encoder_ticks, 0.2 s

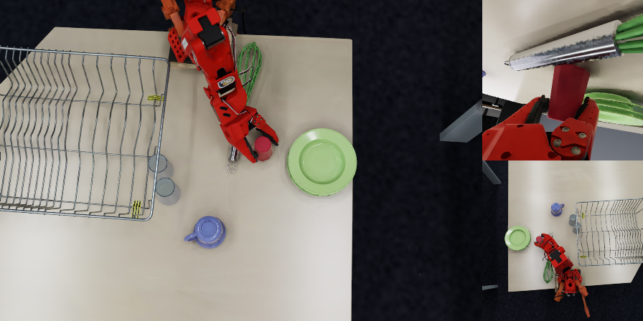R joints -37 11 68 -38 107, 172 150 37, 61 46 -64, -71 67 -19, 37. Camera 468 140 1262, -22 -2 -98, -13 99 1
1627,2174,2816,1618,3265,37

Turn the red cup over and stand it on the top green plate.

1627,2174,2816,1618,3265,0
